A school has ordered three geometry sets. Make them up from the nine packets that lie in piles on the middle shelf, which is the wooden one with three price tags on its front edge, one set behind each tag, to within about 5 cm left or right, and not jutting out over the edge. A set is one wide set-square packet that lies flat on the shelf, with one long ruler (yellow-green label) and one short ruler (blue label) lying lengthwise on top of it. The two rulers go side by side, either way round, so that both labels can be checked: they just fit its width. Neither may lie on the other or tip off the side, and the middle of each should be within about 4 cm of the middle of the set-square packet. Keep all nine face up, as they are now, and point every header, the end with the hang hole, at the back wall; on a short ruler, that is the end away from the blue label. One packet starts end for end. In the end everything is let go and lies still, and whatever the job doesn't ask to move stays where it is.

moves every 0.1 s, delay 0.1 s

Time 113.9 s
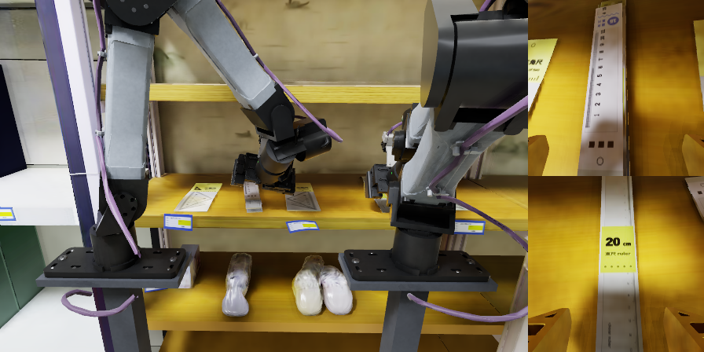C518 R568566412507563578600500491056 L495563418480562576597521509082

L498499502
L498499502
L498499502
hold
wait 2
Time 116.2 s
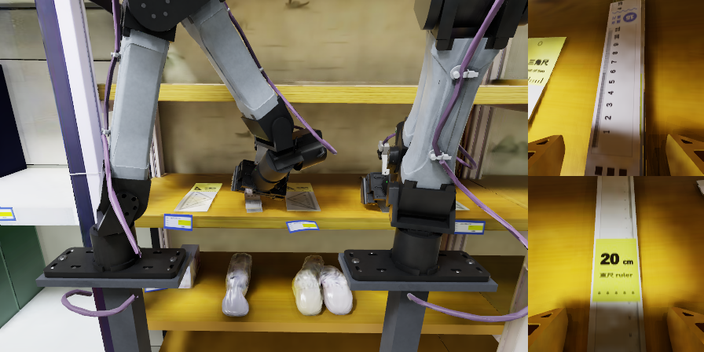C518 R569571419507560580600500491056 L491567422472560575596525516060

R499507494497500501479 L503509507500500498500
R498507494496500501490 L503510506499501498500
R499506495496500501495 L503507504
R499506494496500501500 L502507501
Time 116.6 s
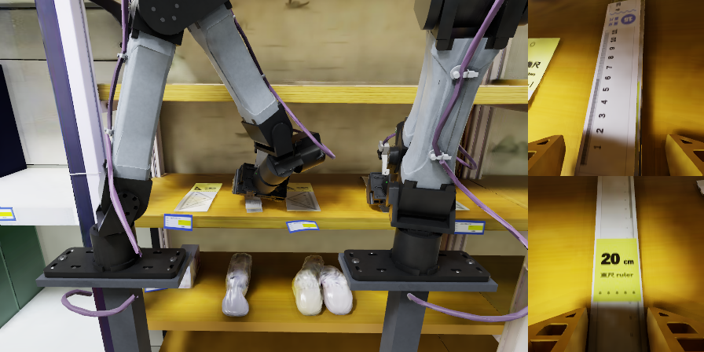C518 R569571419507560580600500491034 L492569425472558576596523518060

R499504495497500501500 L501507498497501500500
R498502495497500501500 L501507497496501500500
R499488497498499500506 L504507498496501500500
R501474500500498499500 L507507498496501500500
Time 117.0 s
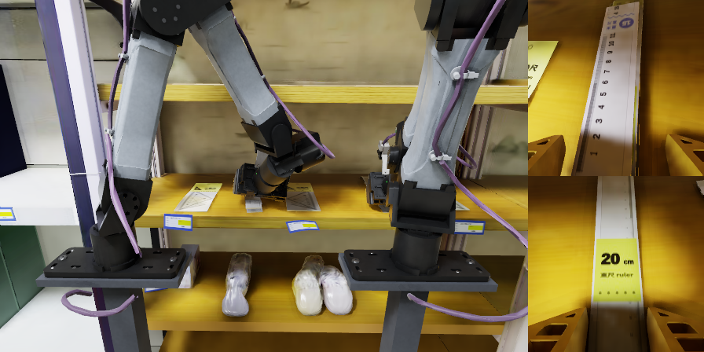C518 R569571419507560580600500491034 L492569425472558577596522518060

R501472502 L508507498496501500500
R507476490497498500500 L512506498496501499500
R511485474494498500500 L514507497495501499500
R508493473493497501500 L513507496495501498500
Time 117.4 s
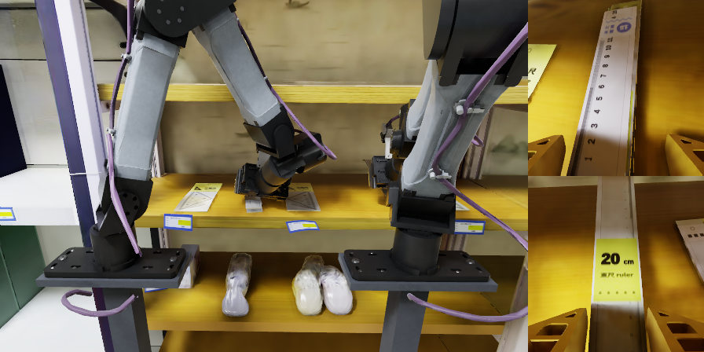C518 R572561419510555583599498489034 L493569427472557577596522519060

R509497474492493502500 L509507495494501499500
R514499475491491503500 L506506493494501499500
R521497474492491504500 L506506493494502499500
R520494485496487502500 L506506493494502499485
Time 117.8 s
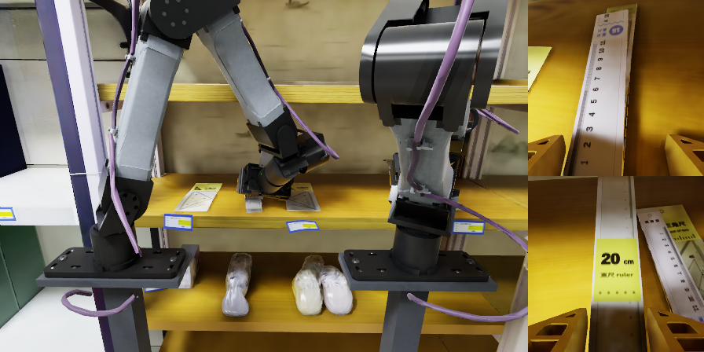C518 R581558411516557580599496484034 L494569427471556578596522519060

R516495496498484501500 L506505493494502499485
R518495502501483500500 L506505493494502499477
R523490505504484498500 L505504493494502500484
R529489506505485498500 L505504493494501500491
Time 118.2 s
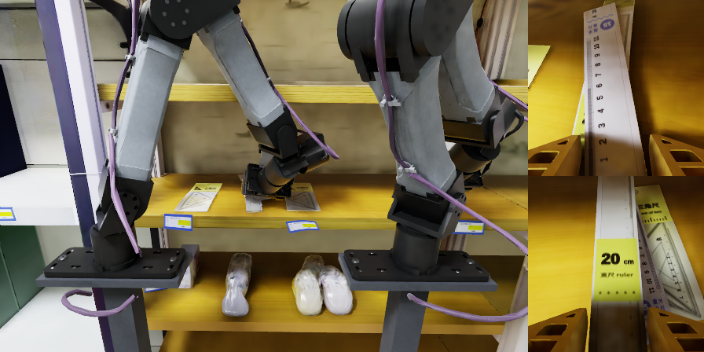C518 R591560407510563577599498488034 L494570427472556577596522519036

R533490507505485499500 L506505493494502499500
R532494506504486501500 L506505493494502499500
R525499515503489501500 L506504493494502499500
R515503521503491501500 L506505493494502499506
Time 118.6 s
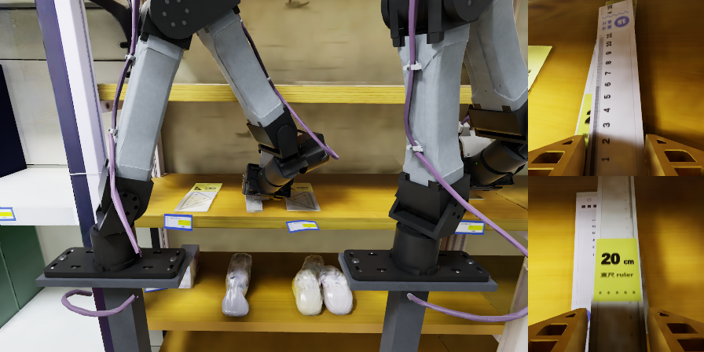C518 R606560408506563577600496495034 L494569427471556577596522519034

R510505524503493501500 L506504493494502499500
R511502524504495500500 L506505493494502499500
R510501521504497499500 L506504493494502499500
R507502518504498500500 L506505493494502499500
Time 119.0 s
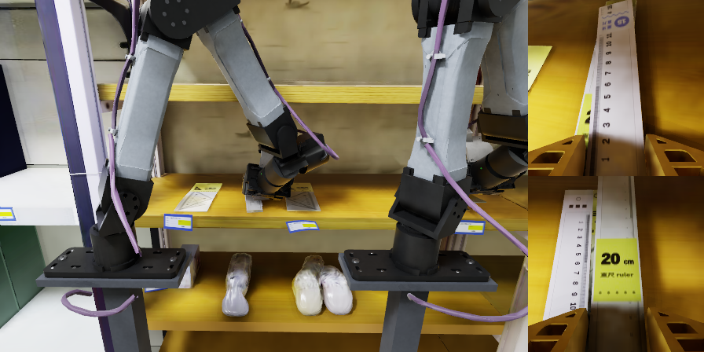C518 R609563413502563577600497501034 L494569427471556577596522519034

R504504514503499501500 L506504493494502499500
R503504511 L506504493494502499500
R501503506501500502500 L506503493494502499500
R497504503500499503500 L506502493494502499500
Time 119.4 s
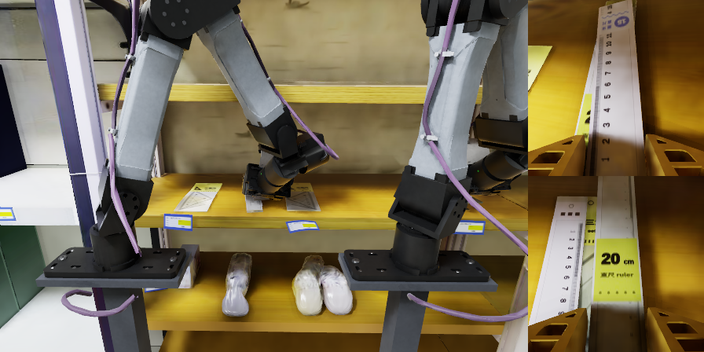C518 R610565417502562579600495501034 L494569427471556577596522519034

R494506499499499505500 L506501493494502499500
R491508497499499506500 L506500493494502499500
R491508497499499506500 L506500493494502499500
R491508497499499506500 L507500494494502499500
R491508497499499506500 L507500494495502499500
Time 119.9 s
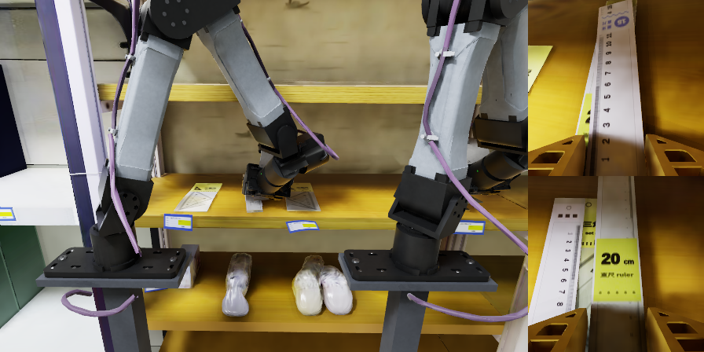C518 R611565417502562579600495501034 L494569427471556577595523519034

R491508497499499506500 L507500494495502498500
R491508497499499506500 L507500494495502498500
R492506498499499505500 L507500494495502498500
R494503499500499504500 L507500494495502498500
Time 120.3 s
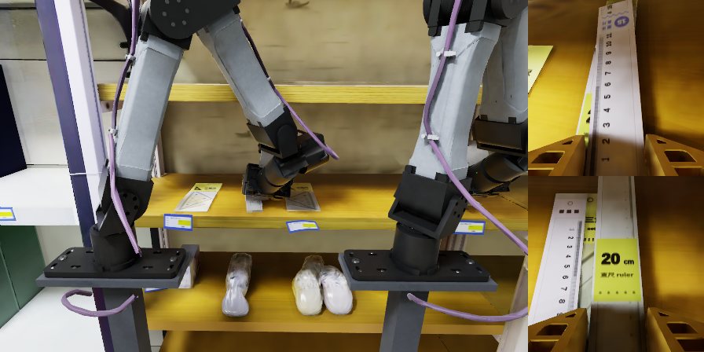C518 R610567417501562578600497501034 L494569427471557577595523519034

R495501499500499503500 L507500494495502498500
R495501499500499503500 L507500494495502498500
R495501499500499503500 L507500494495501498500
R495501499500499503500 L506500495496501498500
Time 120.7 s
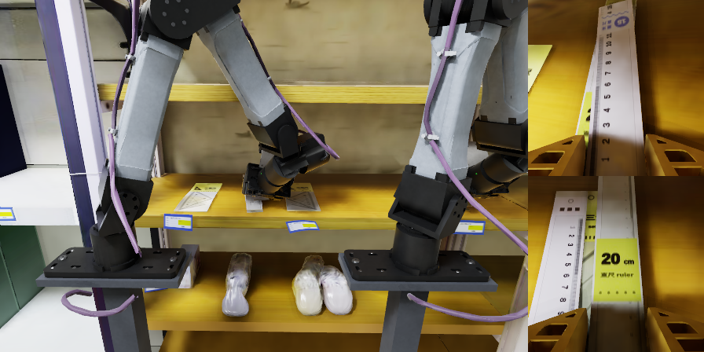C518 R610567417501563578600497501034 L494569427471557577595524518034

R495501499500499503500 L505500496497501497500
R495501499500499503500 L503500498498500497500
R495501499 L503500498498500497500
R496501499 L503500498498500497500
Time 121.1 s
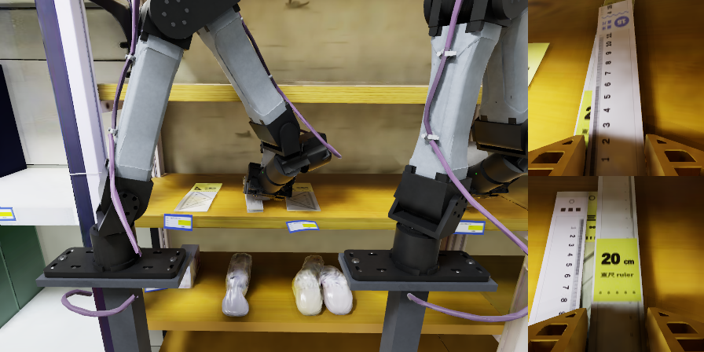C518 R609567417500562578600498501034 L495569426471559576595524517034

R497501499 L503500498498500497500
R498500500 L503500498498500497500
L503500498498500497500
L503500498
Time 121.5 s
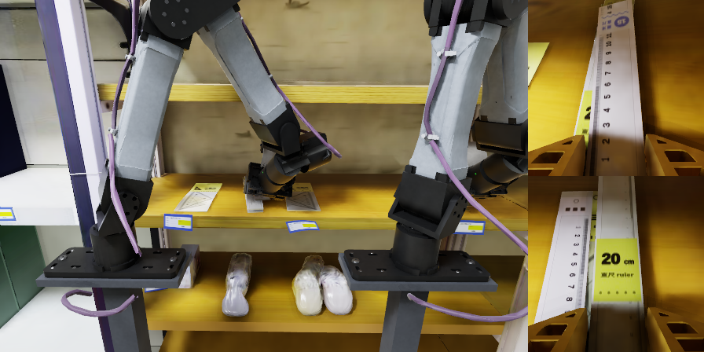C518 R609567417499562578600500501034 L495569426471559576595524517034

L502500499
hold
hold
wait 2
R500502500 L507486499502500496500
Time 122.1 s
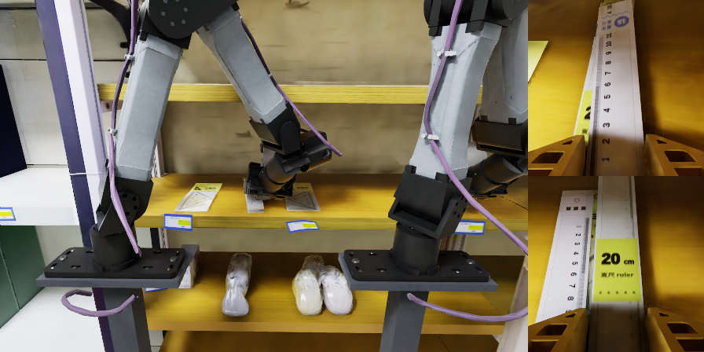C518 R608567417499563578600500501034 L495569426472560575596523517034

R500504500 L512472498504500494500
R500504500 L511473499504500495500
R501505500 L505467496506499498500
R502504501 L496466491507497501500
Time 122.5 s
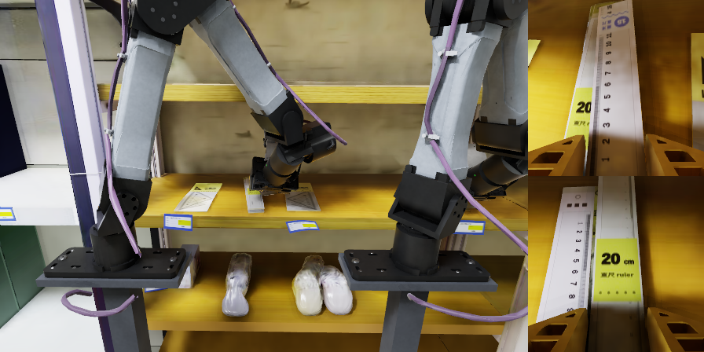C518 R608568416498563578600502501034 L499565424477563574597517515034

R502502501502500498514 L493469481506498503500
R503500502502500497512 L493470475507498503500
R504499502502500497507 L489477474505504503500
R506498503502500496500 L484486475504511505500
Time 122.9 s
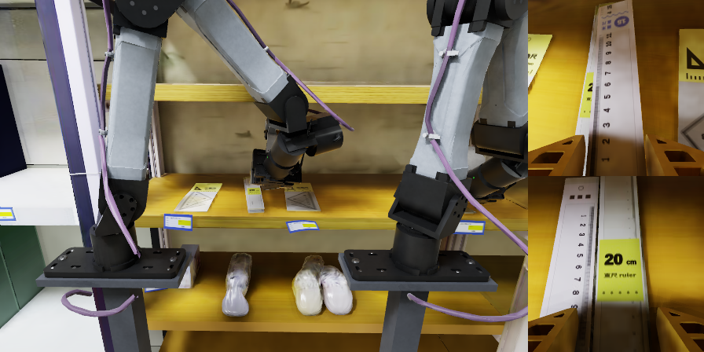C518 R607569416497564577600503502046 L500560416479564574598516514034

R510483503504499494500 L480487476505517505500
R515469502506498491500 L481487476505521506500
R514461492506498491500 L491483479506524503500
R514455482505499491500 L496481482507525501500
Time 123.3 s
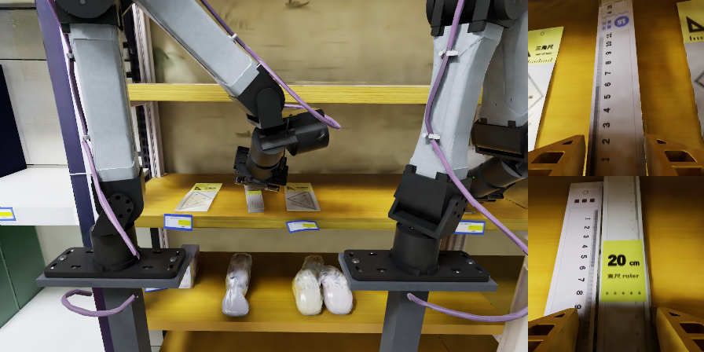C518 R607568416496563578600504502046 L494556405490565576598519497034

R498466483504496493500 L497483486507523501500
R479481488501493496500 L498485488507522502500
R466493493500491499500 L499487491507519502500
R459500493499490500500 L499489493507517502500
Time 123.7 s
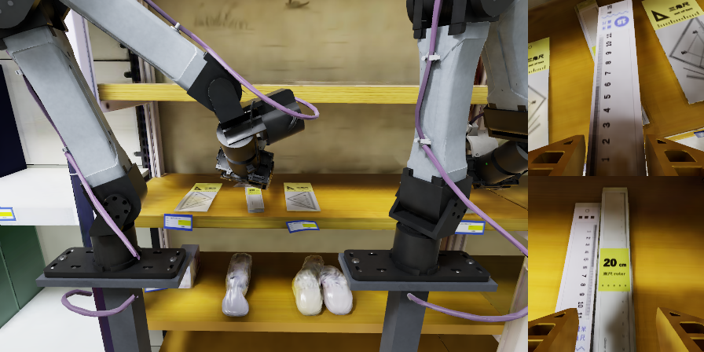C518 R607559411498560580600499503046 L491552398510564576595518473034

R455499492499489500500 L499491496507513502500
R454495492500489499500 L500492499506511502500
R453492492501489497500 L500493500506509501500
R466493494501491497500 L500495502506506501500
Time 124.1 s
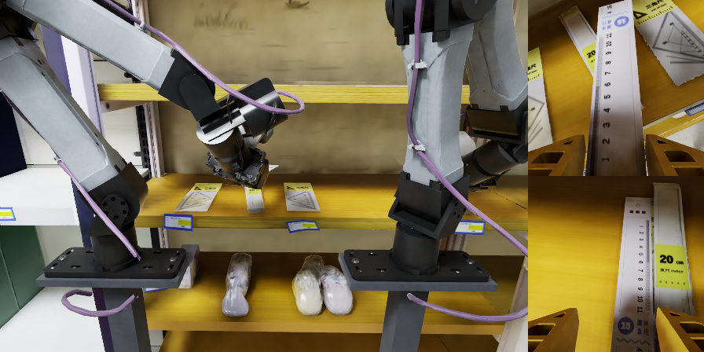C518 R593559409489561579599501513046 L490550395520564574589519460034

R466495492500491498504 L499496502506505501500
R463496491500490499500 L498497502506504502500
R455495489500488498500 L497497501506505502500
R465496491501491498500 L497497503506503502500
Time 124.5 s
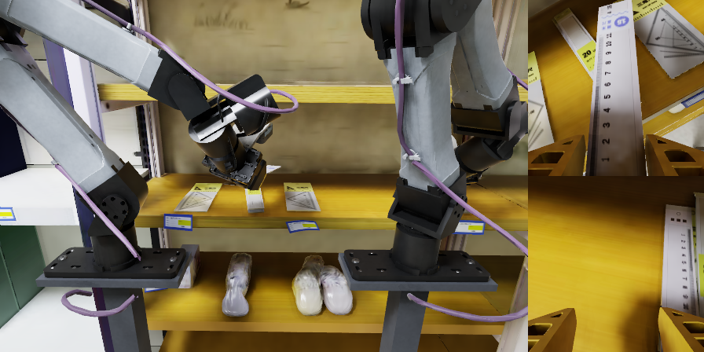C518 R582558408482560578598500522049 L490550393524564573587520454034

R466498489499491499500 L497497503506503502500
R463501487498491500500 L497497503505503502500
R457501485497490500500 L496497502505504502500
R455500482497489500500 L496497502505504502500
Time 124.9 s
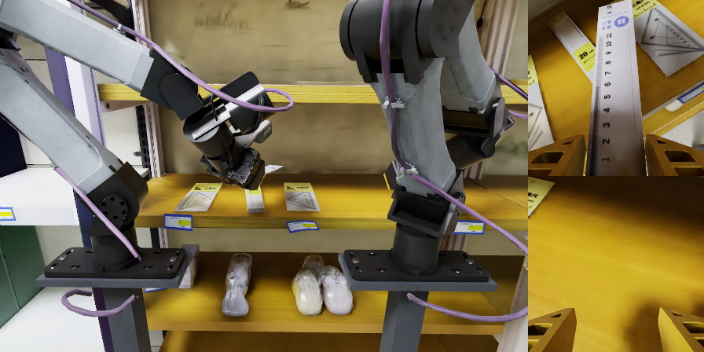C518 R570556405474560576594499533049 L490549393528564572584520450034

R457501480496488500500 L496498502505504502500
R458502479496488500500 L495499502505504503500
R471505483495493500500 L496500503505503503500
R472502482496492500506 L496499503505502503500
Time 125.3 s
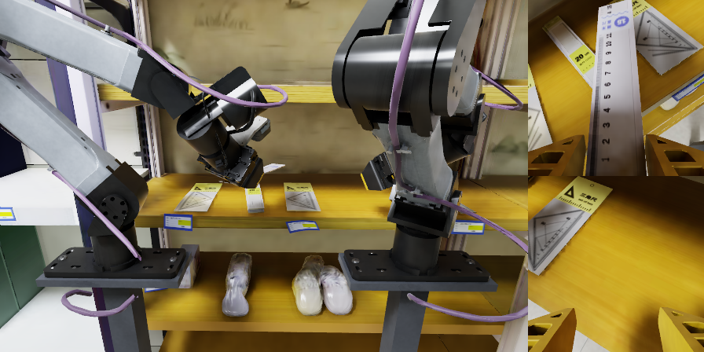C518 R556554401462559572588498548049 L489548392532563571582519446034

R471498482496490499506 L496499502505503503500
R468495481497488498500 L496499502505503502500
R468490480499487497500 L496499502506503502500
R471484481500487497500 L496499502506503502500
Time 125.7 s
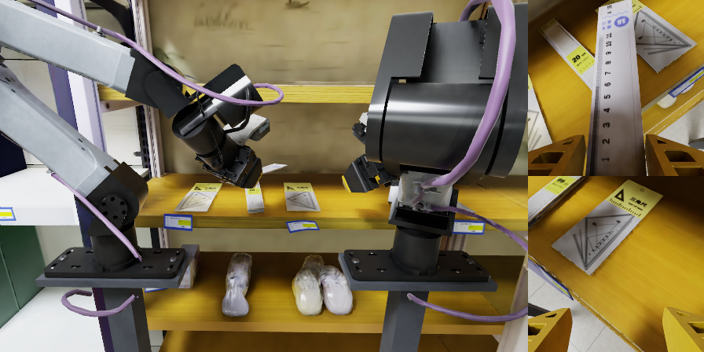C518 R544553396451559564579499562055 L489548391534563569580519443034

R477482484500489497500 L496500502505503503500
R478478484501488496500 L496499502505504502500
R477476484502487496500 L496498502505504502500
R484480488503490496500 L496499503505503502500
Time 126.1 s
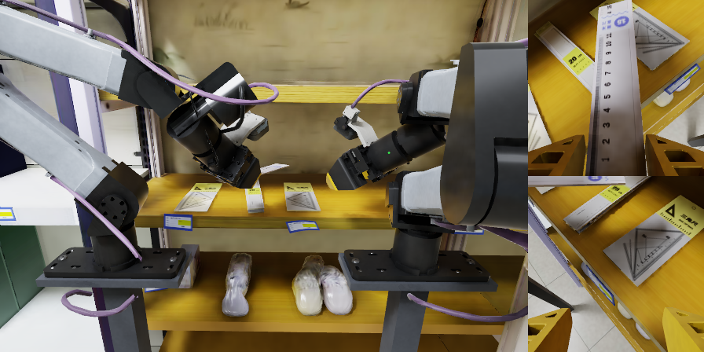C518 R533549389439559552565500576055 L489548390538563568577519439034

R484482488501489497505 L496499503505503503500
R483482487500488496505 L496500503505503503500
R477478482501482496500 L495500502505504503500
R477476480502481497500 L495499502505505502500
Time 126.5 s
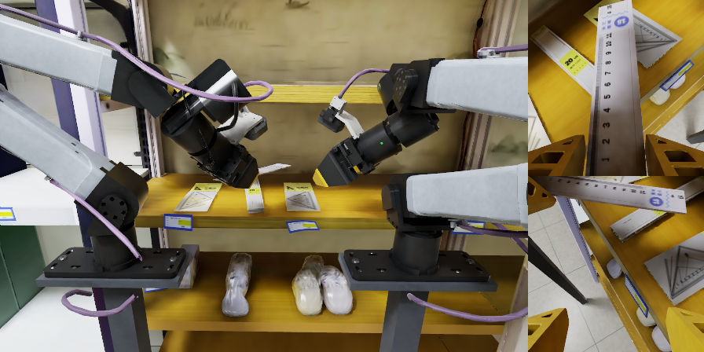C518 R525545382429560537547501588059 L488547389541563566574519436034

R481477480503483497500 L495499502505506502500
R483477478504483498500 L495499501505507502500
R486475475504482498500 L496499499505509503500
R488474474504482498500 L496499498505510503500
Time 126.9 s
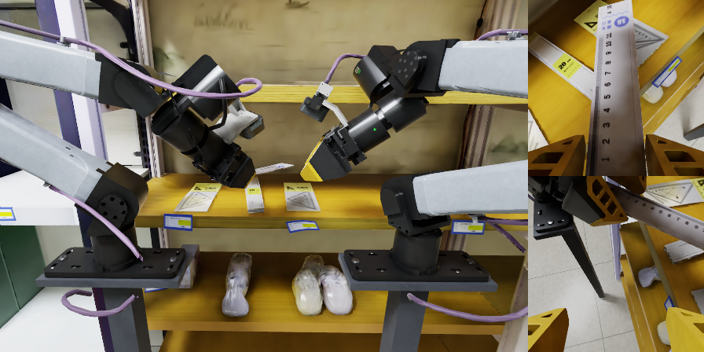C518 R517539372422561516521502598059 L488546387547562562568519430034

R492478479504486498500 L497498496505512503500
R494484484504489499500 L497499495505514503500
R497495497504497499500 L498497492505517502500
R498502506505501499500 L499496490505519502500
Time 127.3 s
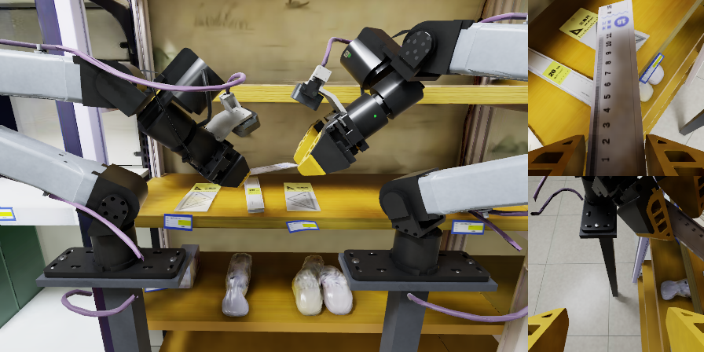C518 R513535363421561499501503600059 L487544384556561556558519421034

R499501510505503499500 L501490486506522501500
R499501511505503499500 L503483484506524499500
R499500511505503500500 L503484481506525499500
R499500511506503500500 L503482480506526498500
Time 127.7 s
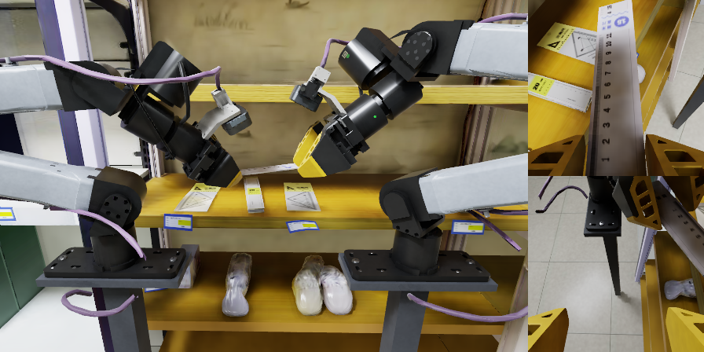C518 R513535362421561497500504600059 L486543379567560544541520411034

R499499510506503500500 L504482477507527498500
R499499510506502500500 L504483476507527498500
R499499510506503500500 L505484483506521497500
R499499510506503500500 L504484485506518497500
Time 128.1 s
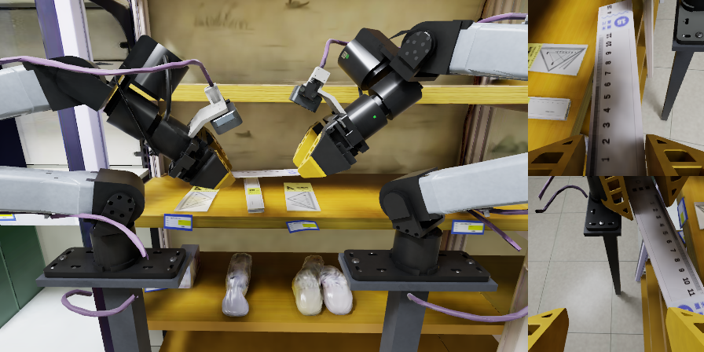C518 R513535362421562497500504600059 L485541372575561527518520404034

R499499510506503500500 L504485487506517496500
R499499510506503500500 L504484489507514496500
R499499510506503501500 L505484494507510495500
R498498509506502501500 L506483497507508494500
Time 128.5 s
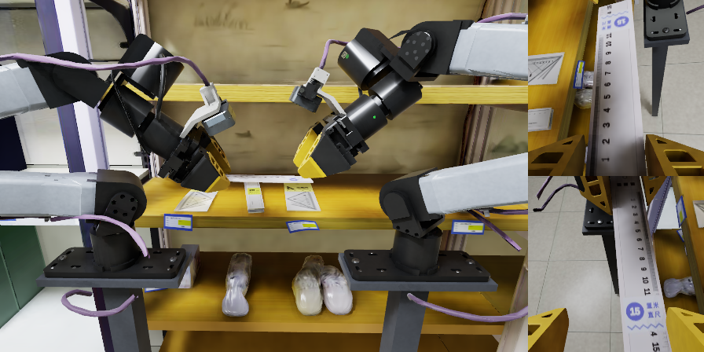C518 R513536363422562498501504600059 L485541367577562516504520402034

R498498509505502501500 L507486501506506495500
R498497509506502502500 L508489504506504495500
R498497508506502502500 L508492506506502496500
R498497508506502502500 L509495507505501497500
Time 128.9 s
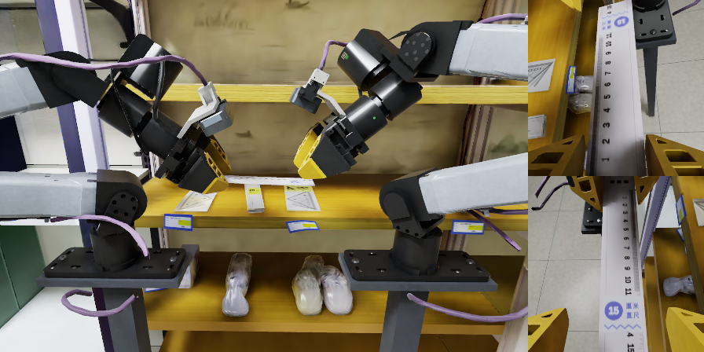C518 R513536363422563498501504600059 L485541365578561511498520402034

R498496509506502502500 L509498509505500498500
R498496509506502502500 L509499509504500498500
R498495508506501502500 L510499509505500498500
R498495508506501502500 L509498509505500498500
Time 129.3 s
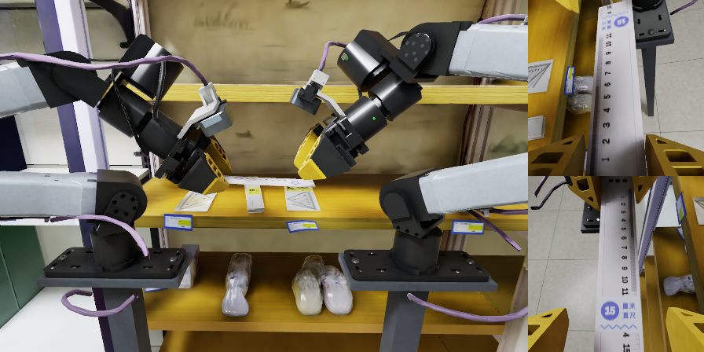C518 R513536363422563498501504600059 L485541365578562510497520402034

R497495508506501502500 L509497509505499497500
R497495508506501502500 L509497510505499497500
R497495508506501502500 L509497510505499497500
R498495508506501502500 L509497510505499497500
R498495508506501502500 L509496509505499497500
R498495508506501502500 L509496509505499497500
R497495508506501502500 L509496510505499497500
R497495508506501502500 L509497510505499497500
R498496507505501502500 L509497510505499497500
R498496507505501502500 L509496509505499497500
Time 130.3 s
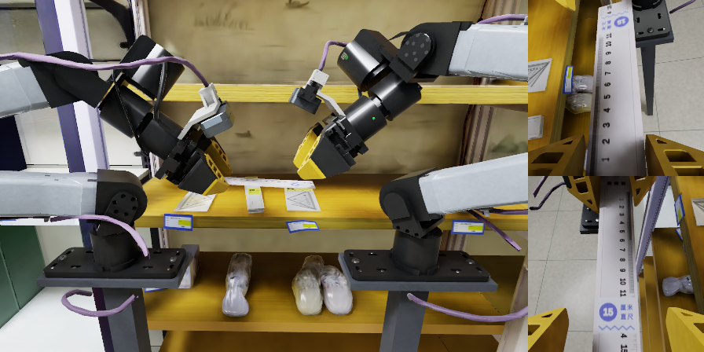C518 R513536363422563499501503600059 L485541365578562510497520402034

R498496507505501502500 L509497509505499497500
R498496506505501502500 L509497510505499497500
R498496506505501502500 L509496510505499497500
R498496506504501502500 L509496510505499497500
R498497506505501501500 L509496509505499497500
R498497506505501501500 L509496509505499497500
R499496506505501502500 L509496510505499497500
R499496506504501502500 L509496510505499497500
R498496506504501502500 L509496510505499497500
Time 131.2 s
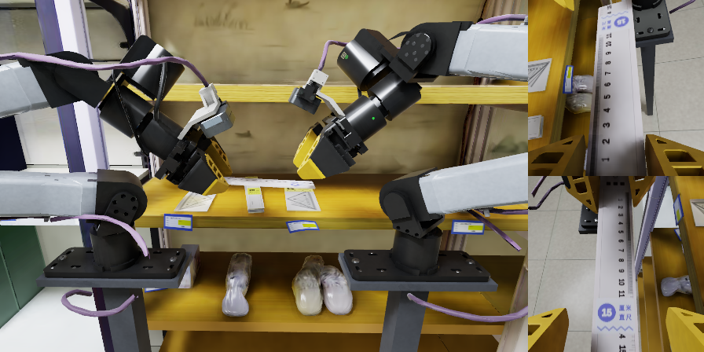C518 R513536363422563499501502600059 L485541365578562510497520402034

R498496505504501502500 L509496509505499497500
R498496505504501502500 L509496509505499497500
R498496505504501502500 L509496510505499497500
R498496506504501502500 L509496510505499497500
R498496506504501502500 L509496510505499497500
R498496506504501502500 L509496509505499497500
R498496505504501502500 L509496509505499497500
R498496505504501502500 L509496510505499497500
R498496505504501502500 L509496510505499497500
R498496506504501502500 L509496510505499497500
R498496506504501502500 L509496509505499497500
R499497505504501502500 L509496509505499497500
R499497504504500501500 L509496510505499497500
R499497504503500501500 L509496510505499497500
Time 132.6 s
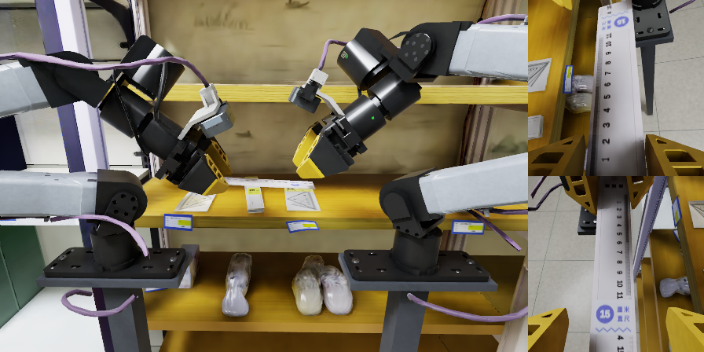C518 R513536364422562500501502600059 L485541365578562510496520402034

R499497504503501501500 L509496510505499497500
R499497504503501501500 L509496509505499497500
R499497504503501501500 L509496509505499497500
R499497504503501501500 L509496510505499497500
R499497504503501501500 L509496510506499497500
R499497504503501501500 L509496510506499497500
R499497505503501501500 L509496510505499497500
R499497504503501501500 L509496511505498497500
R499497504503501501500 L509496511505499497500
R499498503503500501500 L509496510505499497500
R500498503 L509496510505499497500
R500498503 L509496510506499497500
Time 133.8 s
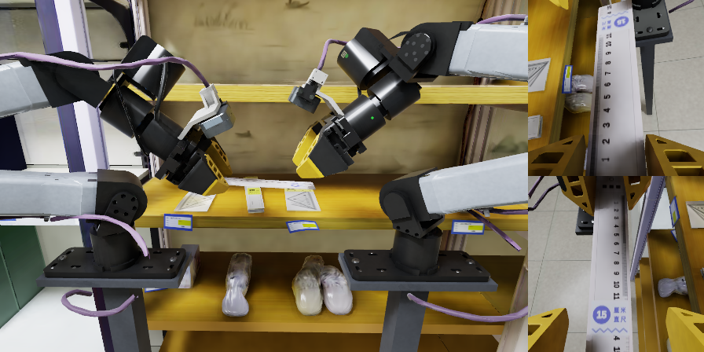C518 R513536364422562501502501600059 L485542365578562509496519402034

R499498502 L509496510506499497500
R499498502 L509496510506499497500
R499498502 L509496511506498497500
R500498502 L509496511506498497500
R499498502 L509496511506498497500
R499498502 L509496512506497497500
R499498502 L508496513506497497500
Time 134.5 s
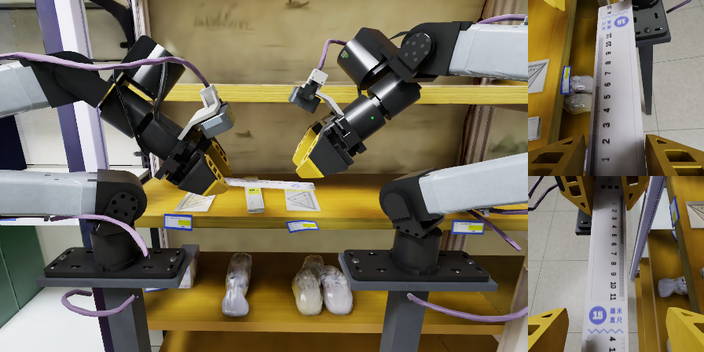C518 R513536364422562501502501600059 L485542364578562508495519402034

R500498502 L508496513506497496500
R499498502 L508495514506497496500
R499498502 L508496513506497497500
R499498502 L509495512506498496500
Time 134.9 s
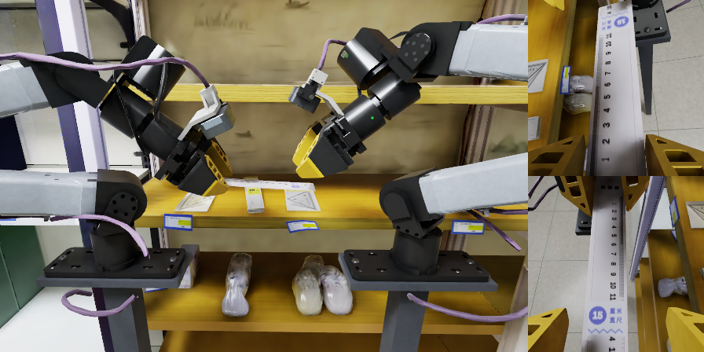C518 R513536364422562501502501600059 L485542364578563509495519402034

R499498502 L509495510506498496500
R499498502 L509495511506498496500
R500498502 L509495511506498496500
R500498502 L509495512506497496500
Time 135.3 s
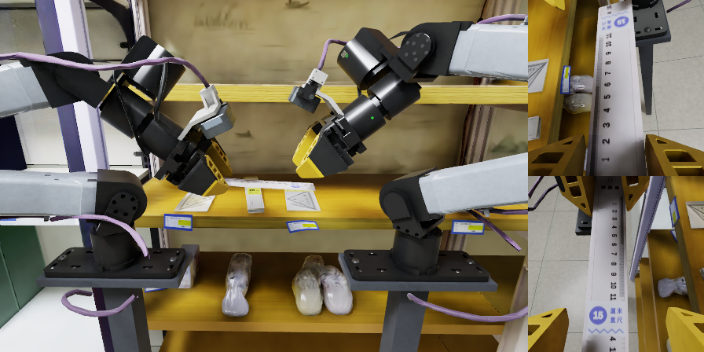C518 R513536364422562501502501600059 L485542364578563509495519402034

R499498502 L509495512506497496500
R499498502 L507496510505498497500
R499498502 L505497508503498498500
R499498502 L503498506502498499500
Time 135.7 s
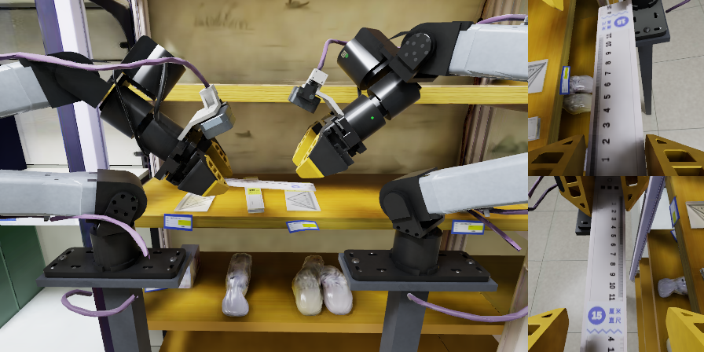C518 R513536364422562501502501600059 L485542364578563508495519402034

R499498502 L502499503501500499500
R500498502 L500500500500500500500
R500498501 L501498501
L503497503
L504494505503499497500
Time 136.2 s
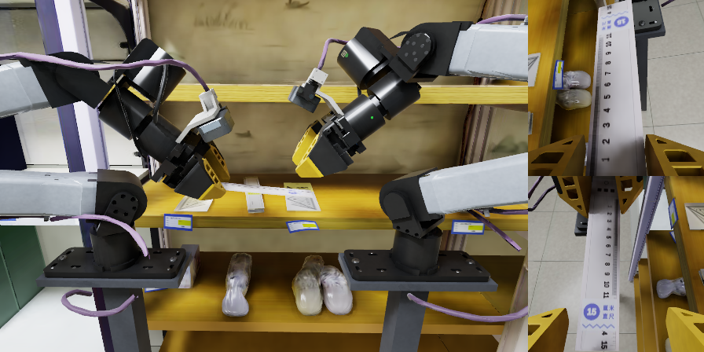C518 R513536365422562501502500600059 L484543363576565506494517402034

L505494506504499496500
L505493506504499496500
L505493506504499496500
L505494506503499497500
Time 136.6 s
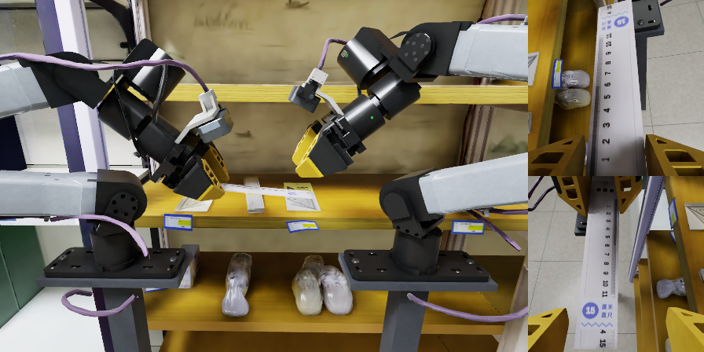C518 R513536365422562501502500600059 L484543363576565506494516402034

L506494506504499497500
L506493506504499497500
L506493507504499496500
L505493509504498497500
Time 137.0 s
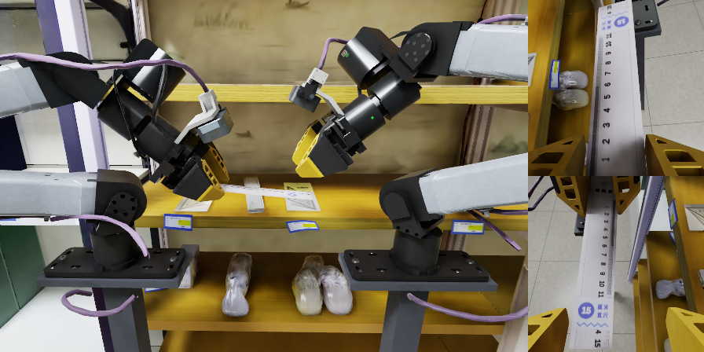C518 R513535365421562501501499600059 L484543362576565505493516402034

L505493509504498497500
L506493508504498497500
L506493507504499497500
L506493507505499497500
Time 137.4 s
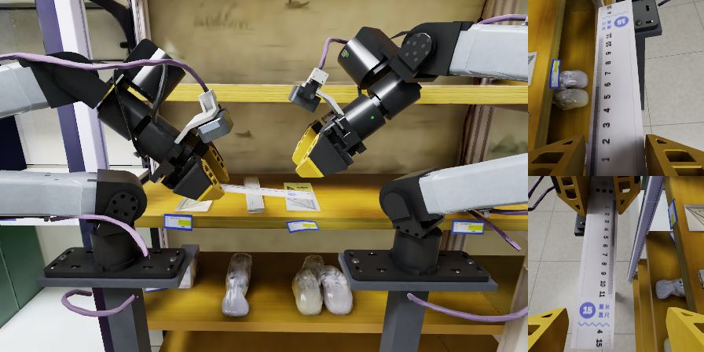C518 R513535365421562502501499600059 L484543362576565505493515401034

R497502495499501504500 L506493508505498497500
R493505490498502507500 L506493508505498497500
R490512486494502508500 L505493510505497497500
R489518486490503507500 L505493511505496497500
R491515495490506504500 L505493511505496497500
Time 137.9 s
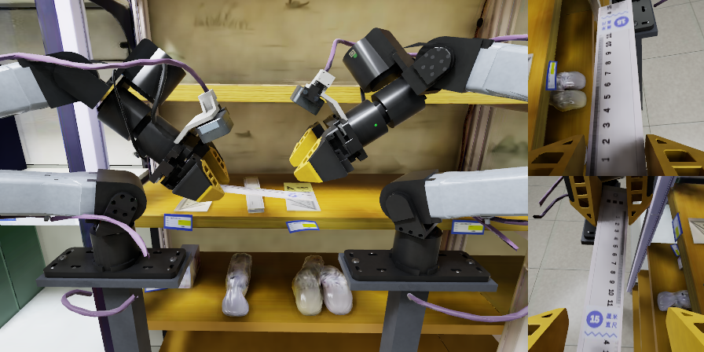C518 R511536361417556500499498600059 L484543361576565503492515401034

R493513500493506503500 L505493511505497497500
R494512503495505503500 L505493512505497497500
R495512502496504502500 L505493511505497497500
R496512501497503500500 L505493509505498497500
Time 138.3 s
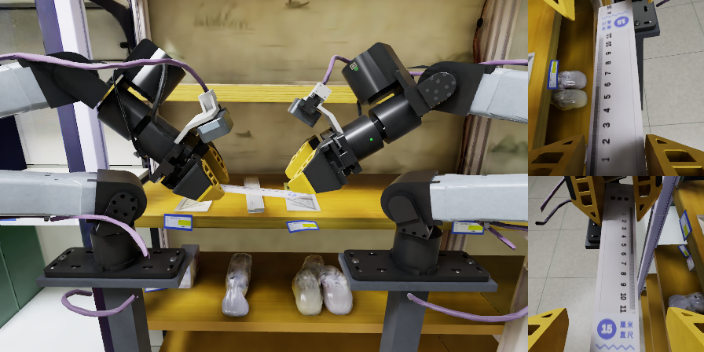C518 R509540360415552500502503600059 L484543362576565505493515401034

R497511501497502500500 L506493507505499497500
R497513501497502499500 L506493508505499497500
R498514501497502499500 L506493509505499497500
R498513501497501498500 L505493509505498497500
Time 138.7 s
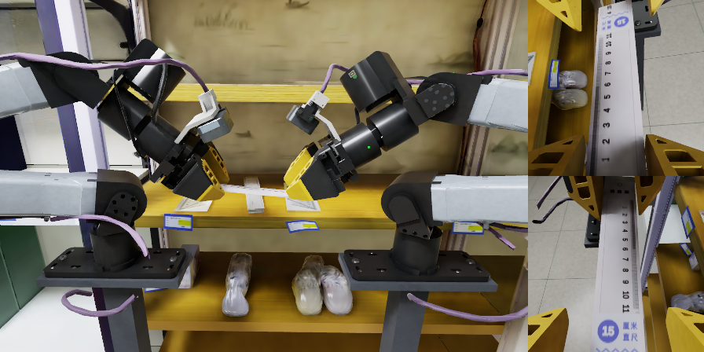C518 R509543360415552500503504600059 L484543362576565505493515401034

R499513501496501497500 L506493508505499497500
R499511500496501497500 L506493508505499497500
R499510499496500497500 L506493508505499497500
R499510499496500497470 L506493508505499497500
